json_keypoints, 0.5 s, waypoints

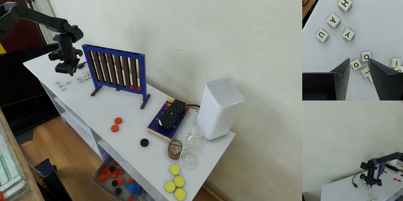R 426 237 56, -8 9 -99, 77 64 -1, 28. Camera 192 -578 567, 50 51 -70, 70 -71 -1
{"arm": {"points": [435.4, 226.2, 175.4, 407.2, 221.2, 56.4, 444.4, 252.0, 56.1]}}

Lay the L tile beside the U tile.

{"arm": {"points": [464.2, 227.0, 174.0, 467.3, 255.0, 54.9, 513.0, 241.7, 62.8]}}
